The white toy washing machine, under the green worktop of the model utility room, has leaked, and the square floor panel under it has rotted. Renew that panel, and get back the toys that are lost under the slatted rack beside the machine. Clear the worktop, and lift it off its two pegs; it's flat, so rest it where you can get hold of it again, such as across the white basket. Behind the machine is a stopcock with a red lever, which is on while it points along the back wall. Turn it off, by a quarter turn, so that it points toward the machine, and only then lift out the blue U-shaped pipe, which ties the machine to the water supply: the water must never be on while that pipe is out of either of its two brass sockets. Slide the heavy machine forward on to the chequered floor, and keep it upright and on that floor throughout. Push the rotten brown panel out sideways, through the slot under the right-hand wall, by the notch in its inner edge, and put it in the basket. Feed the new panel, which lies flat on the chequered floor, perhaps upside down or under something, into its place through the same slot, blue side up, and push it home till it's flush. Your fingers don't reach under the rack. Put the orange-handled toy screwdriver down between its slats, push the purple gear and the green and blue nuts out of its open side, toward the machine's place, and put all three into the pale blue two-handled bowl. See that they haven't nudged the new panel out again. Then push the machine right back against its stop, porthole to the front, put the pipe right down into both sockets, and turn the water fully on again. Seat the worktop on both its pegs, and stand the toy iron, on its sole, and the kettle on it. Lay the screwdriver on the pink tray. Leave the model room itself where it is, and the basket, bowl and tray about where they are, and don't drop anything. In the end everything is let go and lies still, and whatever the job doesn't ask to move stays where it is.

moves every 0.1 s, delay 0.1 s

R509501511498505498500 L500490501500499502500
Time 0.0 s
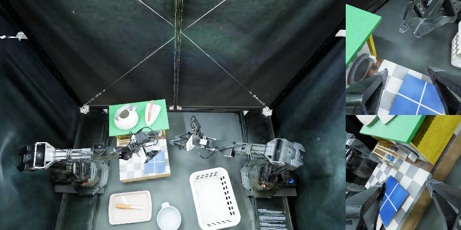C563 R503766347412537529547564562061 L484763337579551535549483414061

R508500511499505498500 L500487500499499503500
R515499519498508497500 L502471500496497503500
R520497524496510497500 L501459500495497503495
R526496527495512496500 L500451500494496504495
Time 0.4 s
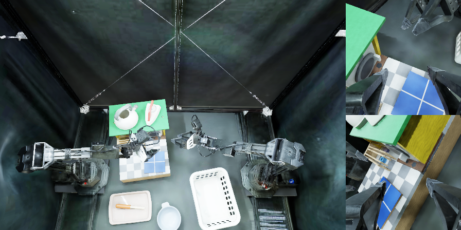C563 R506769351416542533553563556061 L483760338574557536551487415060

R528496528495513496500 L498450502494496505500
R519494518496508498500 L499464501496498503500
R519495514494508499493 L495465506496498503500
R523497513493508498493 L490463512497496504500
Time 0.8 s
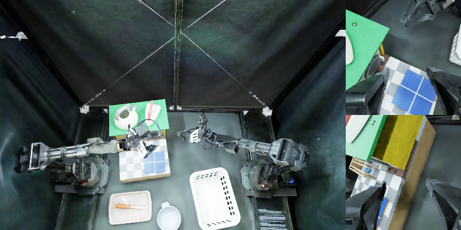C563 R514770359423549541564563545059 L481748338568565534555486418056

R527497516492509497495 L485456517497495505500
R520496513494507498500 L490466511498497503500
R518495508492506500500 L487471514498497503495
R520494504490505501500 L482471518498498504495
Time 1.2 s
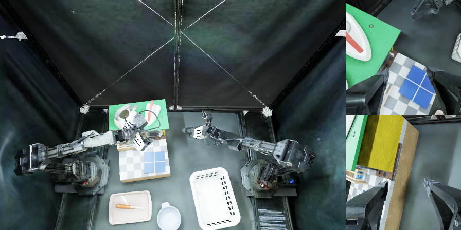C563 R522771363429556543570563533054 L476739342560572534560488421055

R524493504487505501500 L476467524497496505500
R517493504489505502500 L483475518498497503500
R514491500488504505493 L483477517498497503500
R512487495489501506493 L481478520498498504500
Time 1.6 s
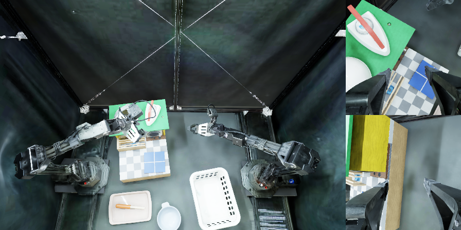C563 R529771365432562539572566522052 L469732348554578534563489423052

R514484494487501507500 L475477526497497506500
R510487496491502505500 L482483520498497503500
R506484494492500507500 L482482519499497503495
R504480491492498509500 L480480520499498504495
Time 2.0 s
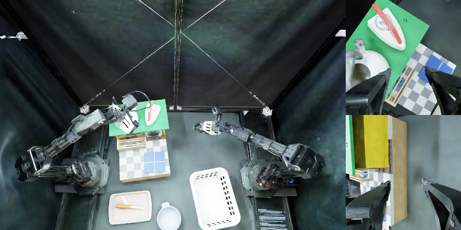C563 R533768363429563533569571513047 L461727355547582533567491426052

R506476492491498511500 L474476526498497506500
R504482495493499508500 L482482520498497504500
R502481495495499508494 L482483519499498504500
R501481494497498509494 L483482518499499503500
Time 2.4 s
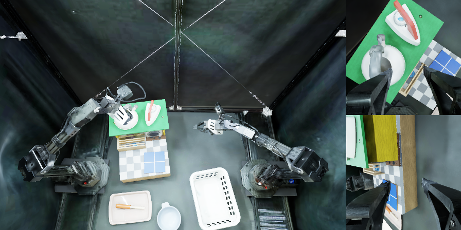C563 R534762360422558525561579506046 L452722362539587531569494428047

R501479495497498509500 L481482520499498503500
R501482497497499508500 L483484517499497503500
R501485497498499506500 L488486513500498502500
R501489498500499504500 L492494510500499502500
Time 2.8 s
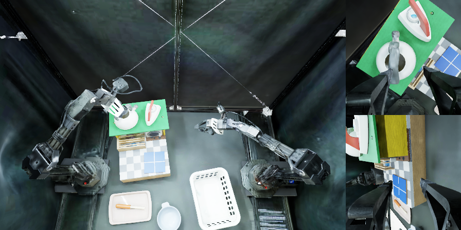C563 R534757359417552521554584504041 L446718367533590529571497430047

R500493499 L495500508500499502500
R500496500 L496502506500499502500
R500496500 L496502506500499502500
R500497499 L496502507500499502500
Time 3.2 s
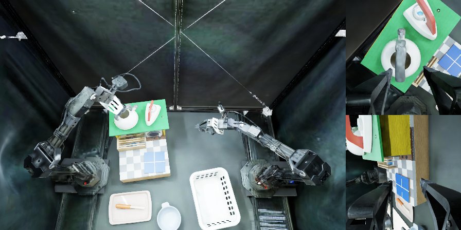C563 R534755358416550521552585504041 L444719369530591528572498431047

R500497500 L496503507500499502500
R501496501 L496504506500499502500
R500497500 L497502505
R500498500 L499501503
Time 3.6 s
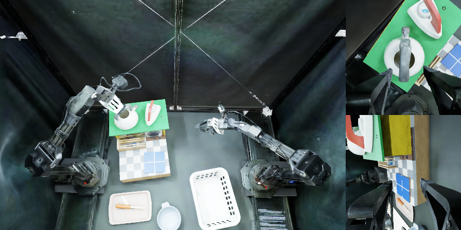C563 R534755358416550521552586504041 L442720371527592528573499432047

L500501502
L500500502
L500500502
L500500502
hold
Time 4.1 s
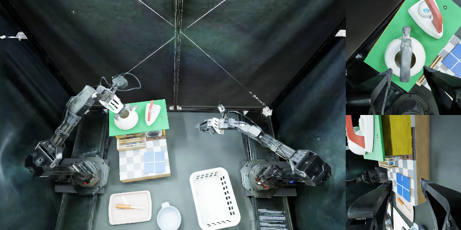C563 R534755358416550521551586505041 L442720371527592528573499432047

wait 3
L500508501500504500500
L502517501499509500500
L501523501499509500500
L501523500500507499500
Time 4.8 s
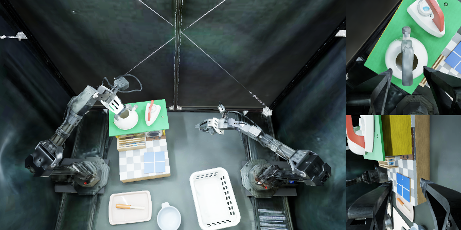C563 R534755358416550521551586505041 L442725372527593526569500427047

L501522499500504499500
L500519498
L500511498
L500503498
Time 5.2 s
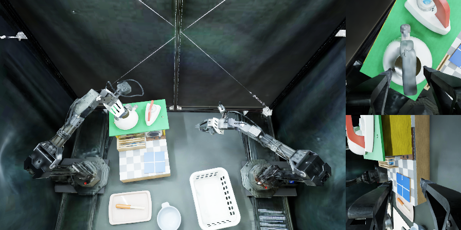C563 R534755358416550521551586505041 L443733372528593524565500424047

L500498498
L500497497
L500497498
hold
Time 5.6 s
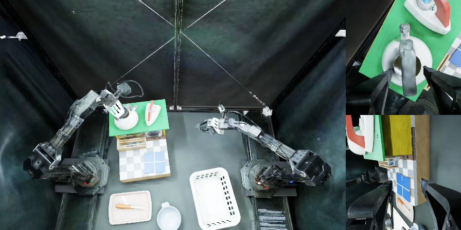C563 R534755358416550521551586505041 L443733372529593524565500424047

hold
hold
L500500499500500500460
L500499500500499499460
L501499500500500500467
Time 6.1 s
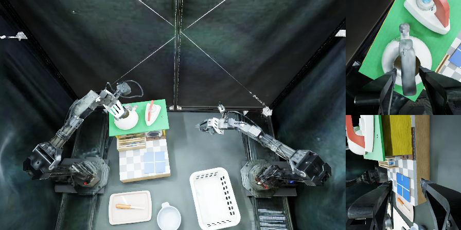C563 R534755358416550521551586505041 L443733372529592524565500424026

L500500500500500500483
L500500501500500500483
L500500500500500500483
L500490501
L500481501
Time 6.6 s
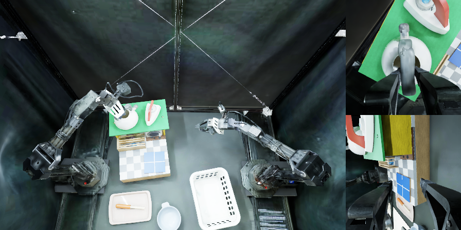C563 R534755358416549521551586505041 L442733372529593524565499424018

L501472502
L501470502
L501480501
L502490502
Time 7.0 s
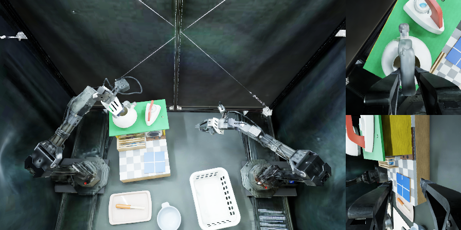C563 R534755358416549521551586505041 L442725371529593524565500424018

L502496502
L502497502
L502498502
L502498502
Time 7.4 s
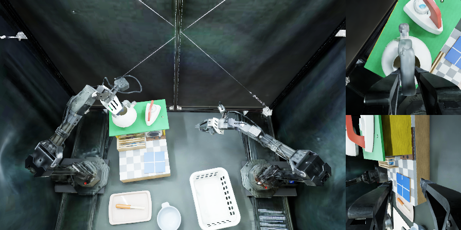C563 R534755358416549521551586505041 L442724372529593524565500424018

L501498502
hold
hold
hold
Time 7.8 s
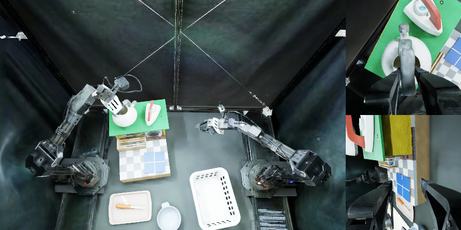C563 R534755358416549521551586505041 L443723372529592524565499424018

hold
L501486497500498500490
L503474494500496500490
L508480481501496500490
L515492468501497501490
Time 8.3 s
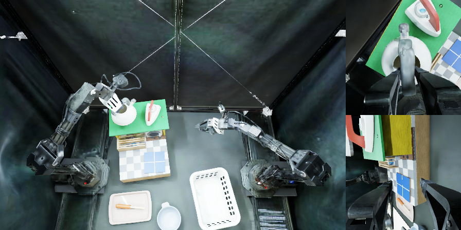C563 R534755358416549521551586505041 L443718371528593525569499427018

L518499463500498501490
L517504460500498501490
L515510461500498501490
L515512461501498502490
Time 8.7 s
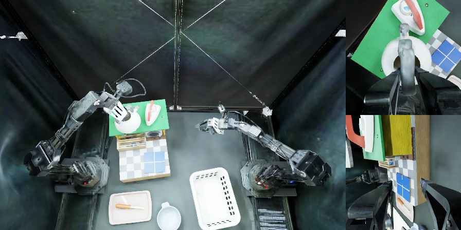C563 R534755358416549521551586505041 L449717359528592526572498431018

L510509475
L513510478501499501490
L516512477501496501490
L522515470501497501490
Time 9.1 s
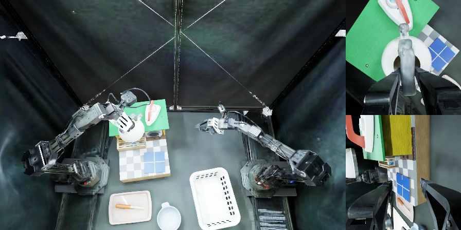C563 R534755358416549521551586505041 L454720349527592527575498434018

L527518470500498502490
L530521476501498503490
L530522480501497503490
L533522483501497502490
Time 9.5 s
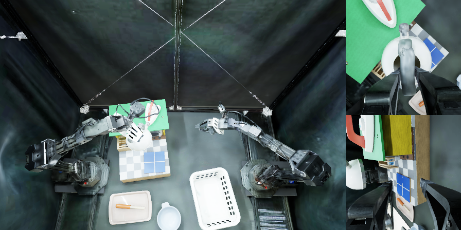C563 R534755358416549521551586505041 L464724340525593528578498438018

L534521485501497502490
L535520487501497501490
L536518487502498500490
L536516488502498500490
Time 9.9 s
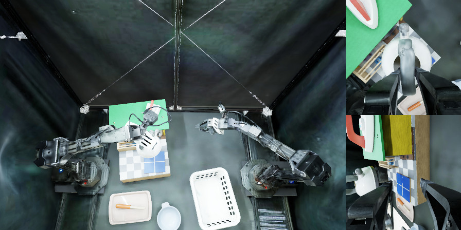C563 R534755358416549521551586505041 L476732334522593528581499442018

L536515488502498500490
L536516490502497500490
L537515490502497499490
L536515492501497500490
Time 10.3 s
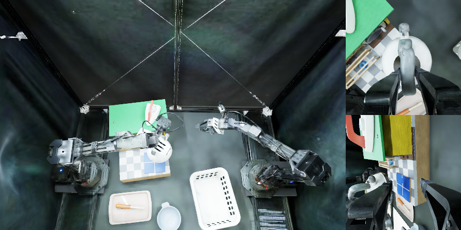C563 R534755358416549521551586505041 L489739330520593530584499446018

L538513494501497499490
L538513498502496500490
L537512498502496500490
L535513500502497500490
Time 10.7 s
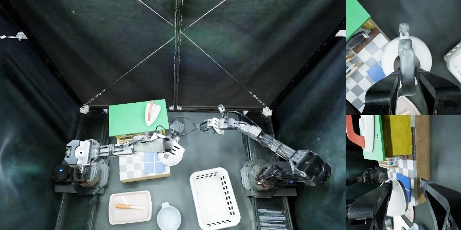C563 R534755358416549521551586505041 L503745329518594530587500450018

L534514502502497499490
L534515503501496499490
L527521502501496499490
L519527502502496499490
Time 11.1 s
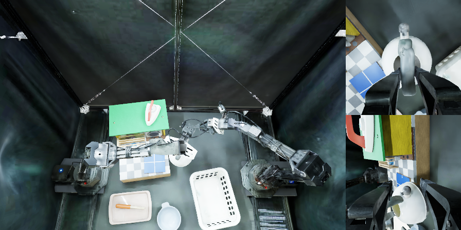C563 R534755358416549521551586505041 L516753329516594531589500454018

L514529503502496499490
L508532502502496499490
L501537500502496500490
L497539501502496500490
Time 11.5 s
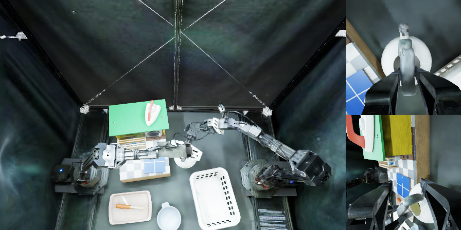C563 R534755358416549521551586505041 L521765330515593532592499460018

L496539499501497500490
L496538498501498500490
L497532499502499501490
L496526500
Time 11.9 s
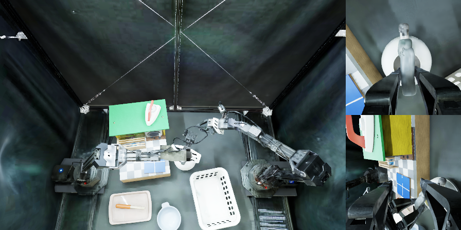C563 R534755358416549521551586505041 L521780330513594533594499465018

L496523499502500501490
L497512498
L497503498
L496501499
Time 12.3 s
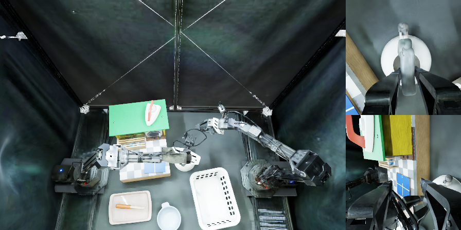C563 R534755358416549521551586505041 L521786330513593534594499466018

L496501500
L496501500
L497500500
L496501500
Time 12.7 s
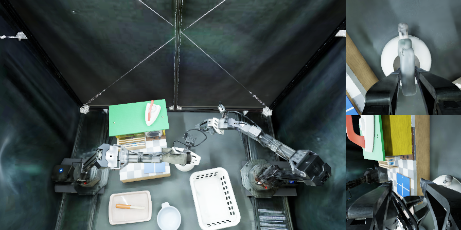C563 R534755358416549521551586505041 L521786330513593534594499466018

L496500500
L497500500500500500527
L496500500500500500527
L496500500500500501521
L499496499
L500495500
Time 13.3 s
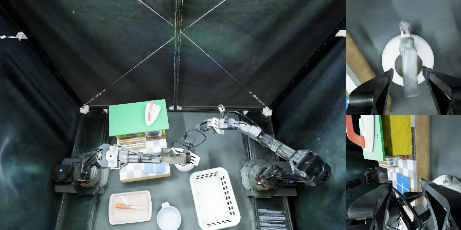C563 R534755358416549521551586505041 L520788330512593534594500466043

L500495500
L501495500
L501483500
L501471500
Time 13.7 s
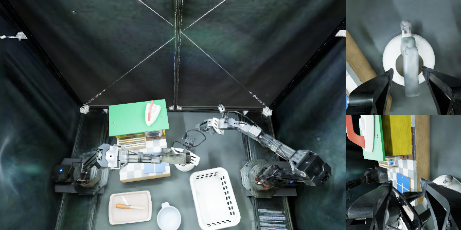C563 R534755358416549521551586505041 L520788330511593534594501466043

L503459500
L503457500
L504468500
L503482501
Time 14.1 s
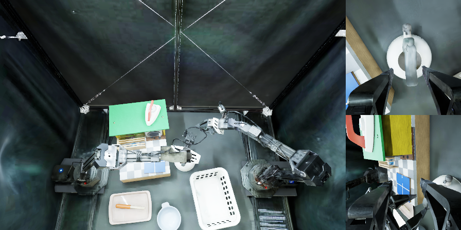C563 R534755358416549521551586505041 L520778330511593534594502466043

L502490500
L502493500
L502493500
L502493500
L502493500
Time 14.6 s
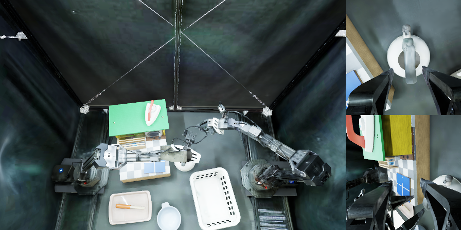C563 R534755358416549521551586505041 L520776330511593534594501466043

L501496500
hold
hold
hold
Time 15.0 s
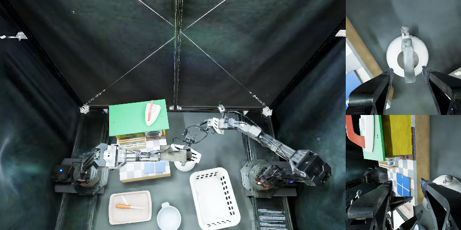C563 R534755358416549521551586505041 L520775330512593534594500466043

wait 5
R488502496497496504500 L499487501
R477505492494492507500 L498473503499499500500
R471505493492492509500 L491468510498498500500
R469502494493492511500 L484470518498497501500
R471500493494493511500 L481474523498496501500
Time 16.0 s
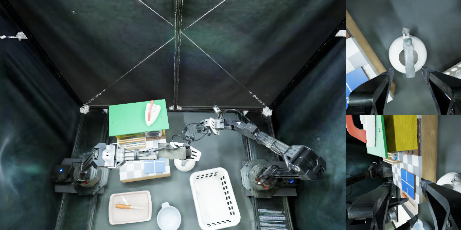C563 R528757357411544512545589503041 L519766331512594533594500466043

R472499497495495512500 L478477526497496500500
R472497500496496514500 L476480527497497501500
R473496502496496514500 L475483526497497501500
R474496505497499514500 L473488526498497503500
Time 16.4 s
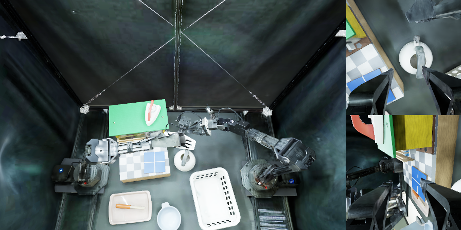C563 R519758356405532505532595500041 L512756340512594531595498469043

R475497509498501514500 L473489526497497503500
R476497510498501514500 L474489526497497503500
R479497513500503514500 L473488526497497503496
R482498517501506514500 L473490527497497503500
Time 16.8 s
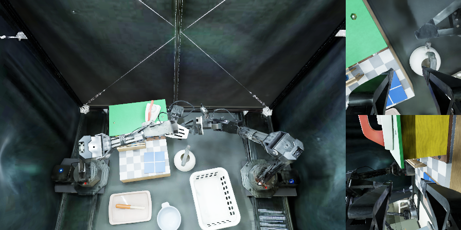C563 R511758360402517506517599498041 L503749349511595529596498472043

R484499518501507513500 L474488526497497502500
R482500514501505510500 L475488526497497502500
R480502509501503507500 L475486527497497502500
R479504506501502505500 L476485526497497502500
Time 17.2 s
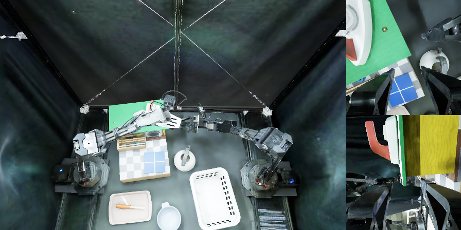C563 R506760367401505514505600499041 L494743358508596527597499474040

R486500502501500504500 L477485526497497501500
R492497499501499503500 L476485527497497501500
R496495498 L477484526497497501500
R497494497 L478485526497497501500
